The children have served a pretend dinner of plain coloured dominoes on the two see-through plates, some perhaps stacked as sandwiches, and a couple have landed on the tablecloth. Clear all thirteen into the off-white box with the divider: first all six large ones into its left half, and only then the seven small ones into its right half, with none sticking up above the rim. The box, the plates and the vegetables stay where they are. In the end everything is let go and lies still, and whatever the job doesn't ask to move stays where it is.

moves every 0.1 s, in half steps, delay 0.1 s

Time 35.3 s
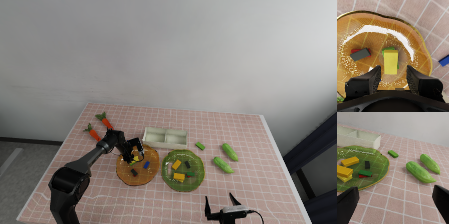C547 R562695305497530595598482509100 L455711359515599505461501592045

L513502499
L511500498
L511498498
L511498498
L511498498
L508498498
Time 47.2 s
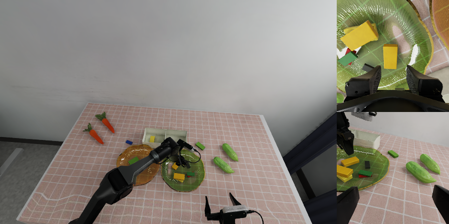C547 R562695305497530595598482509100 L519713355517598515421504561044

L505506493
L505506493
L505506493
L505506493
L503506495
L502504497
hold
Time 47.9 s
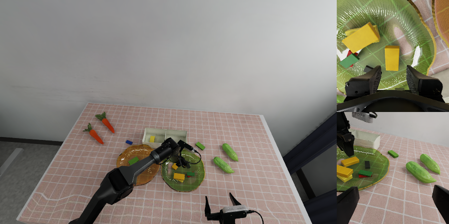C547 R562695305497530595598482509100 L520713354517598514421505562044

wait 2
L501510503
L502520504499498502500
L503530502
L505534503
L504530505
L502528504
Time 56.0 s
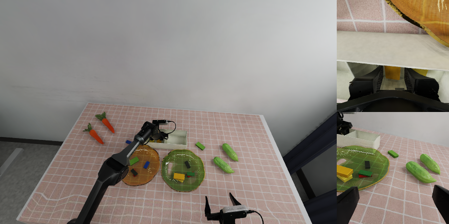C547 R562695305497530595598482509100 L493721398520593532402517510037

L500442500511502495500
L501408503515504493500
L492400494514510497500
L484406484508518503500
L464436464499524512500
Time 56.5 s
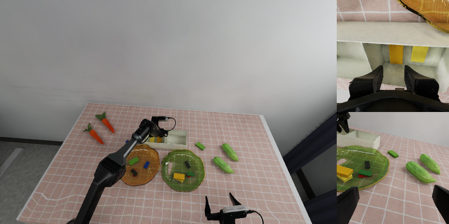C547 R562695305497530595598482509100 L493707398523590538403518516037

L448460448492528519500
L439480437489532519507
L438492431488534518507
L452498446491526513500
L454502447492528512500
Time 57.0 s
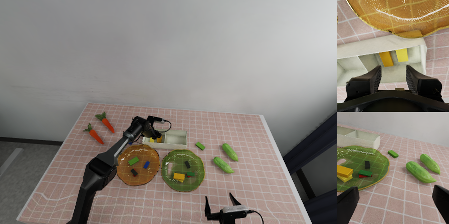C547 R562695305497530595598482509100 L482702387518594528407508535043

L450508442492532512500
L460506453494526508500
L458506455497528508500
L455506450497532508500
L462504457498528506500
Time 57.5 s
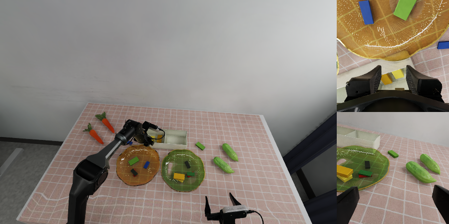C547 R562695305497530595598482509100 L472704376515597519415503553043

L458510455498528506500
L455514450498530506500
L457514453497528505500
L460522456498526503500
L466526462498522503500
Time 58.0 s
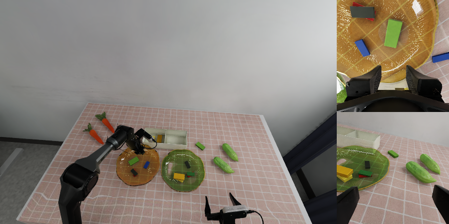C547 R562695305497530595598482509100 L463708366514598512427501569043

L470526465499520502500
L474522470499518502500
L483514479500512500500
L490514486501508498500
L494516491501506498500
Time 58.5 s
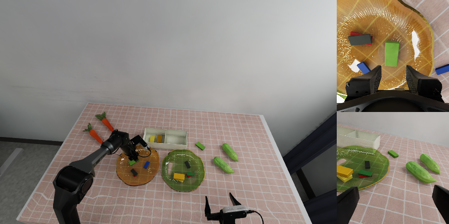C547 R562695305497530595598482509100 L458713360513599509436501577043

L496516492
L496516492501504498500
L496516492
L496516492498504499500
L495516494
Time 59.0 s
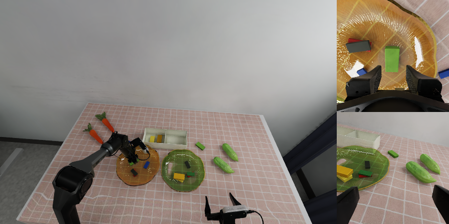C547 R562695305497530595598482509100 L457716359513599509439501579043

L496512495
L497512493
L499510494
L499508494
L499508494
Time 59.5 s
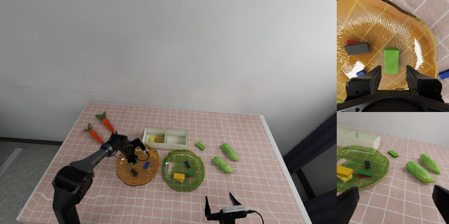C547 R562695305497530595598482509100 L457716359513599509439501580043

L499508494
L499508494
L499504497
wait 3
L500510500500502500500
L499520502
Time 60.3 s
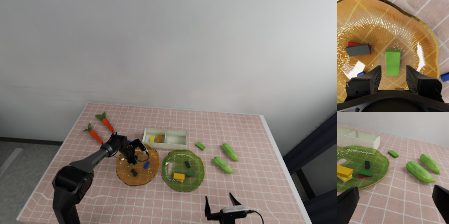C547 R562695305497530595598482509100 L457718359514599508439502580043

L499524502
L500524500
L500520500
L502518501
L502516501
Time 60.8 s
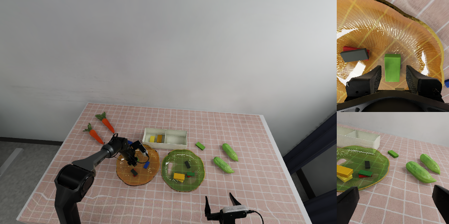C547 R562695305497530595598482509100 L457722359514599508440502580043

L502516501
L500510500
L500504500
hold
hold
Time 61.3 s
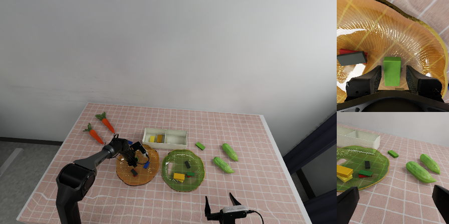C547 R562695305497530595598482509100 L457724359514599508440502580043

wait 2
L500498500502500501478
L500498500502500501478
L500498500502500501488
L500498500500500500494
L500498500500500500494
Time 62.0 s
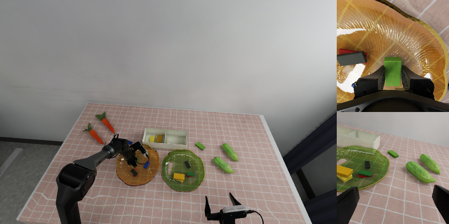C547 R562695305497530595598482509100 L457724359514599508440502580028

L500498500500500500494
L500498500500500500504
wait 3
L501482498500500500490
L501464498
L500434500503488499490
L501410503504478498490
L513404521505468496490
L526410537505464496490
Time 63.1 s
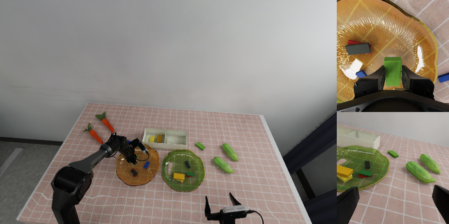C547 R562695305497530595598482509100 L457713360514598511433501574027

L537432552505462496490
L543450561503460495490
L535476548502468497490
L537488549501468496490
L541490557503466495490
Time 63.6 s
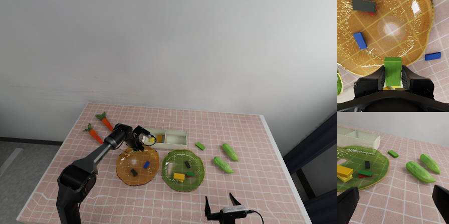C547 R562695305497530595598482509100 L464702371513597518417501555027

L532492549503472495490
L535494551505470493490
L540494559506466492490
L534494550505472493490
L537498552507472493490
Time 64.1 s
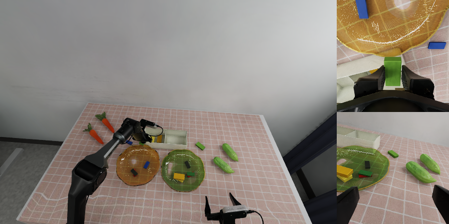C547 R562695305497530595598482509100 L472701383513596525407503536027

L541500560508470491490
L535500551508474491490
L533512547506476492490
L532522546506476492490
L524540536502476494490
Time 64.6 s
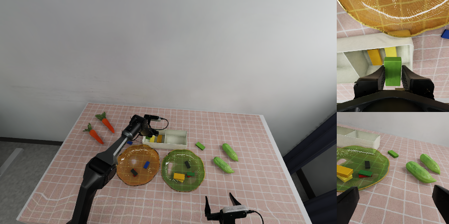C547 R562695305497530595598482509100 L480704395513594532402508518027

L515550520498480496490
L509548511497484498490
L507528512501490498490
L508520510500494500490
L506518509
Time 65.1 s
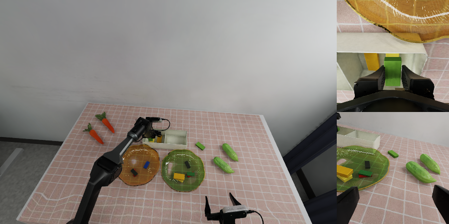C547 R562695305497530595598482509100 L480713396511595530401508509027

L505518506
L504518505499500502490
L504518505
L504520505
L503518502499500502490
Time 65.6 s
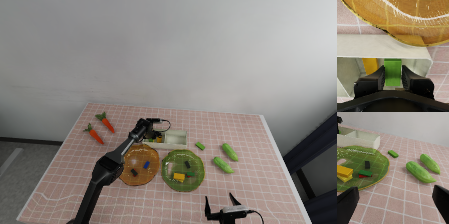C547 R562695305497530595598482509100 L481717396510595529401508508027

L505512503
L503508502500500500504
L505502503
L505498503
L505498503
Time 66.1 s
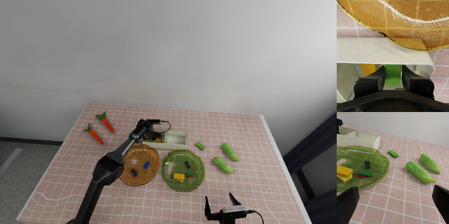C547 R562695305497530595598482509100 L481719396509595528401507508028

L505498503
L505498503
L503498502
L502498501502500501514
L501498503502500501508
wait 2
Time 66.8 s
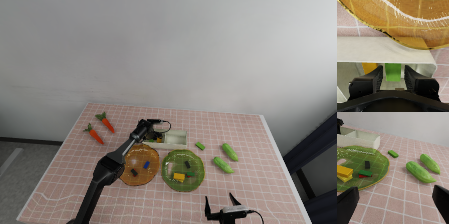C547 R562695305497530595598482509100 L481718397509595529401507509036

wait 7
L498482499501500498500
L498462499505500496500
L499436497508506496500
L501414496509514497500
L513416477507526500500
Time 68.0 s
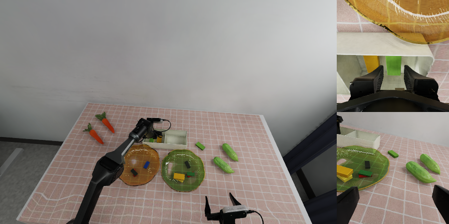C547 R562695305497530595598482509100 L481712397511594532401508511036

L523426460505536503500
L532448442501544506500
L544470428497550508500
L550492423494552508500
L549500425493550507500
